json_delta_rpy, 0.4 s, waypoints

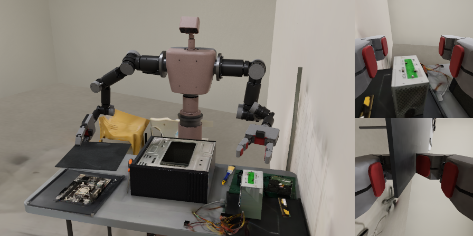R 309 -646 3, 96 11 -26, 26 4 97, 6. L 677 416 241, 98 -17 -10, -17 -98 0, 106. Camera 2072 432 912, -91 -23 -34, -24 97 0

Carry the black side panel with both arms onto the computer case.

{"right": {"position": {"x": 0.2, "y": 1.9, "z": -0.6}, "rotation": {"roll": 0.6, "pitch": 0.0, "yaw": -0.2}, "grip": 0.07}, "left": {"rotation": {"roll": 0.1, "pitch": 0.0, "yaw": 0.0}}}
